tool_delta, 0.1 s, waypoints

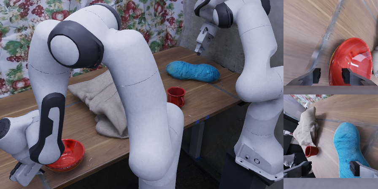R 318 679 1507, -44 80 -42, 30 57 77, 78. L -353 798 763, 21 91 36, 50 -42 76, 42. Camera 856, 0 54 84, 100 0 0

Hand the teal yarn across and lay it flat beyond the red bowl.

R506535510506501495500 L493507460500497499535
